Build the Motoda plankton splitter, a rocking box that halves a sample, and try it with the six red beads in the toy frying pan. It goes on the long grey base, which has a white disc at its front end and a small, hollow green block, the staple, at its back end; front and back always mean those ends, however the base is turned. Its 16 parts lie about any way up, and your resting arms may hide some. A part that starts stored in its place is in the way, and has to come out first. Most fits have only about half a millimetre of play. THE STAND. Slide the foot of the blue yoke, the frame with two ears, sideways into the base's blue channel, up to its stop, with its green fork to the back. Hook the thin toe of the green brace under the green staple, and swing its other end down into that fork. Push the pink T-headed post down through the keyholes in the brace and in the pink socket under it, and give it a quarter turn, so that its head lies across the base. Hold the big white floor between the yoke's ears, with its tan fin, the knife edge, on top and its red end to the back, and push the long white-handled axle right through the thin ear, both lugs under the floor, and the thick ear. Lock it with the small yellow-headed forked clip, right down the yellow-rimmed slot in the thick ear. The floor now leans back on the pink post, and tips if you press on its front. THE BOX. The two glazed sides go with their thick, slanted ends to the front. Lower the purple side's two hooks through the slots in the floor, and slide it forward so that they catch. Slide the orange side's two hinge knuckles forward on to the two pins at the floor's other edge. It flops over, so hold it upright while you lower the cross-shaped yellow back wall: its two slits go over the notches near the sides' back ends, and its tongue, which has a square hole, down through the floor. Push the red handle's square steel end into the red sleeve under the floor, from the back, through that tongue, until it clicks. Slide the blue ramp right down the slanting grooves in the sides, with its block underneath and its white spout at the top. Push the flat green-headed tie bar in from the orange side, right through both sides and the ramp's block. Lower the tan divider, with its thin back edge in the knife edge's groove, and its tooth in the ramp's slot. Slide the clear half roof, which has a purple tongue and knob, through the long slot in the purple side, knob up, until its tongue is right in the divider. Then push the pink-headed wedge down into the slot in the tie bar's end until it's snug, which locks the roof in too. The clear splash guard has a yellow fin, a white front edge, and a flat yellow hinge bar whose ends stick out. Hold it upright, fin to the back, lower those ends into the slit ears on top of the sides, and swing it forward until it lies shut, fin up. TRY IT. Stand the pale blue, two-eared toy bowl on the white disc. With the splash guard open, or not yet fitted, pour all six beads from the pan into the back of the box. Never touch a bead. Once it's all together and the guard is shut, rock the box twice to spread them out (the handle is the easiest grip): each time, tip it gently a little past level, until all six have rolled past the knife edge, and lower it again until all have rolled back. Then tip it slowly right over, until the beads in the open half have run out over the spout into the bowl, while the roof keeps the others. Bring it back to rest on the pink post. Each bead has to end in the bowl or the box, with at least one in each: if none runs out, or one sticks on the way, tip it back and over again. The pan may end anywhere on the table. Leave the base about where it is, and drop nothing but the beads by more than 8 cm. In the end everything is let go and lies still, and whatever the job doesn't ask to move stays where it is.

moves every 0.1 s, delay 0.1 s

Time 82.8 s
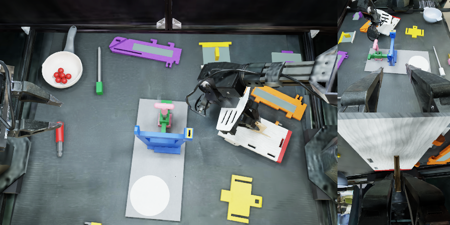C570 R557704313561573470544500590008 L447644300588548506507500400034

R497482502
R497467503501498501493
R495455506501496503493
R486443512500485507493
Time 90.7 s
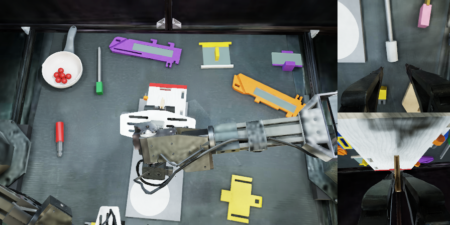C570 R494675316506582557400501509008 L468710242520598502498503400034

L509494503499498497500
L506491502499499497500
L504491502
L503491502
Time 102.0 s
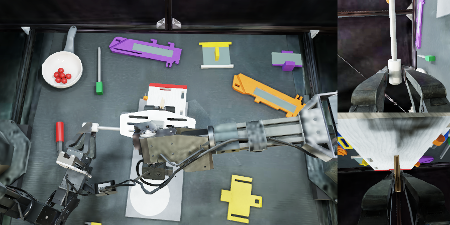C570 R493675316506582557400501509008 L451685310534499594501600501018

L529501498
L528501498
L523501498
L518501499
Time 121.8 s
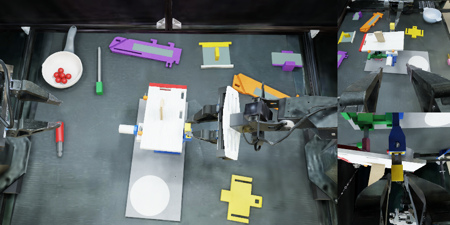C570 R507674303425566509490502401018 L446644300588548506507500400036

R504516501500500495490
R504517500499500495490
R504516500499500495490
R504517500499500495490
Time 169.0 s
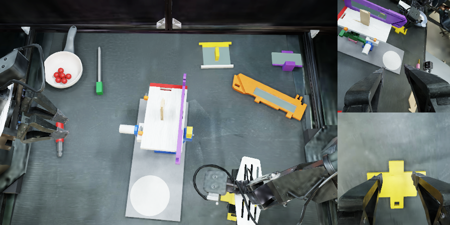C570 R536709270472596504517501599044 L449646294582557493519463409029

L495492516531507491500
L498493513523504493500
L500494509517504495500
L502496507510502497500
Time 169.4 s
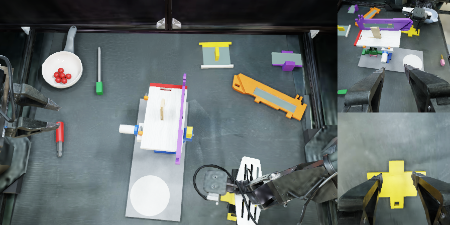C570 R536709270472596504517501599044 L445644299587550503508493401029

L503498505505500498500
L504498504
L505498503
L505498502
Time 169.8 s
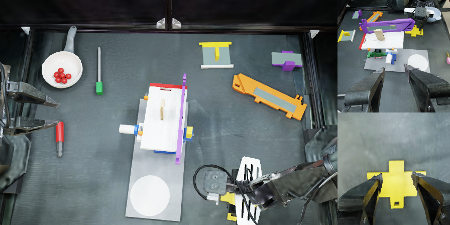C570 R536709270472596504517501599044 L445644300587548505507499400029

L505498501
L504499501
L503500501
hold
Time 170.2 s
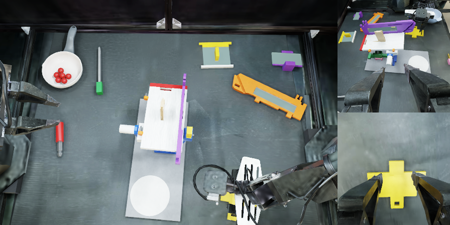C570 R536709270472596504517501599044 L446644300588548506507500400029

hold
hold
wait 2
R499506500500501500500
R498513500
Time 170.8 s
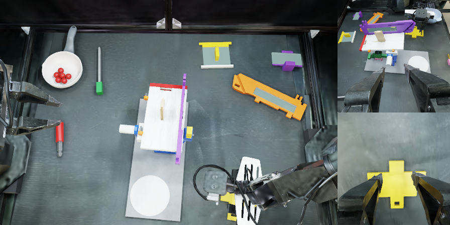C570 R535709270472596504517501599044 L446644300588548506507500400029

R497519501
R498523501
R498522502
R498520503
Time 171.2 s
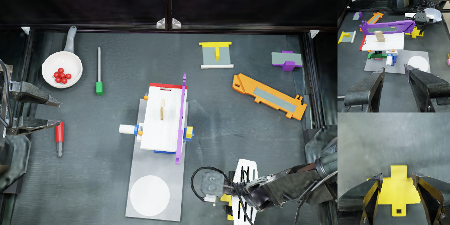C570 R534714269471596504516501599044 L446644300588548506507500400029

R499513504
R500508504
R502505504
R502505504
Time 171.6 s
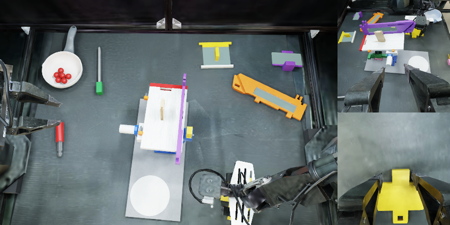C570 R533717269471596503516501599044 L446644300588548506507500400029

R502505504
R502505504
R501504504
R501502503
hold
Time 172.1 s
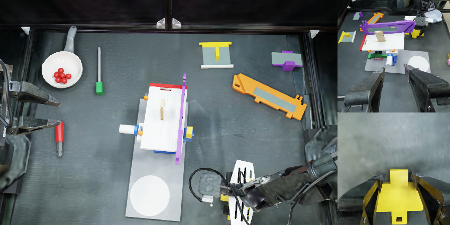C570 R534718270472596504517501599044 L446644300588548506507500400029

hold
hold
hold
R500501500500500499460
R499500500500500499460
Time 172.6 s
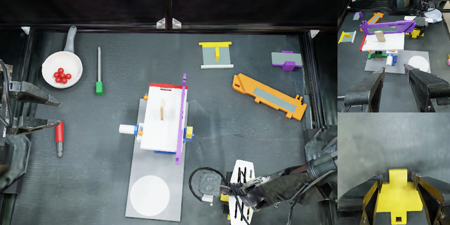C570 R534718270472596504517501599038 L446644300588548506507500400029

R500500500500500500470
R499499500500500500473
R499499500501500500473
R499499500501500500473
hold
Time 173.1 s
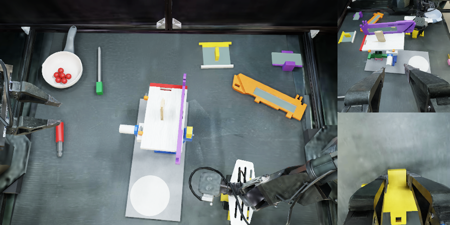C570 R534718270472596504518501598028 L446644300588548506507500400029

hold
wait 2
R494495497499500502490
R489490494498499503490
R490482495498499503490
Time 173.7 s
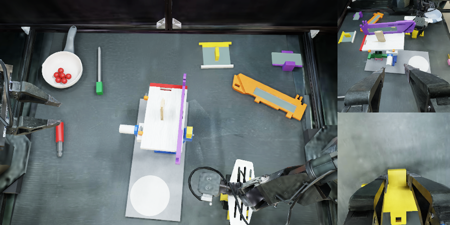C570 R533718270472596505518500598028 L446644300588548506507500400029

R494475497
R501481498499500501490
R506492498500500500490
R509485501499501500490
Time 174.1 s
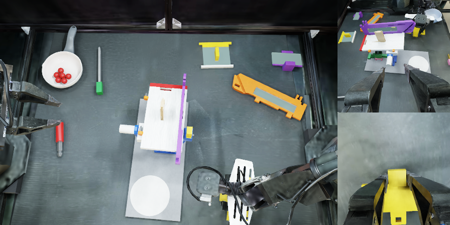C570 R533714270472596504517501598028 L446644300588548506507500400029

R512474502499502501490
R511479502
R509490500500500500490
R520495506500504500490
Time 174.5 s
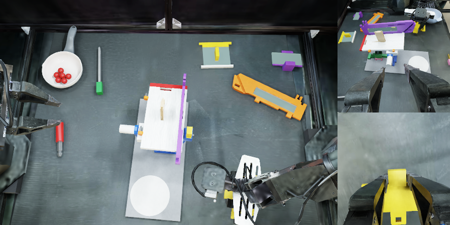C570 R535708271472596505520501598028 L446644300588548506507500400029

R532492513500510501490
R532501514500511501490
R528511511499509501490
R517520510500506500490
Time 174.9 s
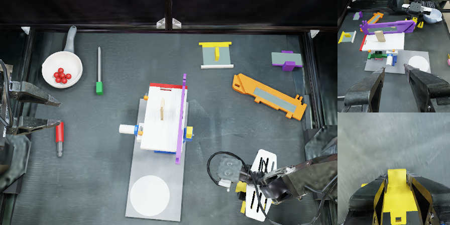C570 R543707275473596508532501595028 L446644300588548506507500400029

R508521509500504500490
R504515507
R504509505
R504505503
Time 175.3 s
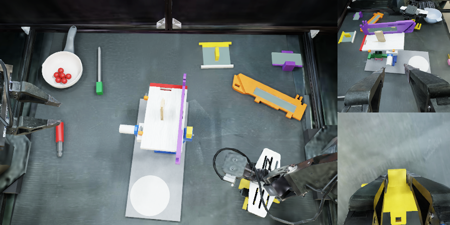C570 R546712277472596509536501593028 L446644300588548506507500400029

R504503502
R504503502
R504503502
R503502501
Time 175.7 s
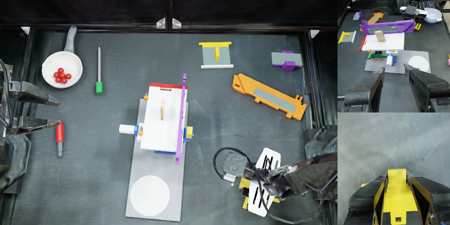C570 R546713277473596509536501593028 L446644300588548506507500400029

R502502501
hold
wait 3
R500504500
R501509500
